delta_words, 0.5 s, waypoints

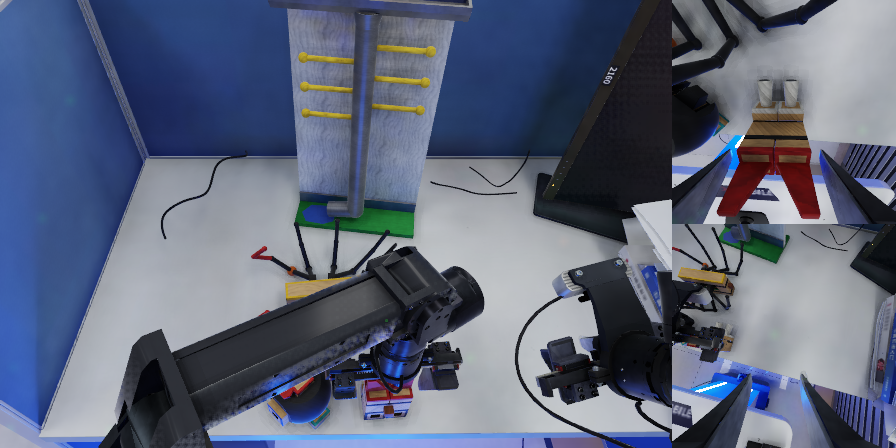R 271 488 229, -16 82 55, 96 1 27, 49. L 79 625 237, -1 100 -1, 100 1 9, 87. Camera 703, 1 76 65, 100 -1 0

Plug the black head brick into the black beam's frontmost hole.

R right 0 tipaway 0 open 1 L down 21 away 1 tipright 1 open 1
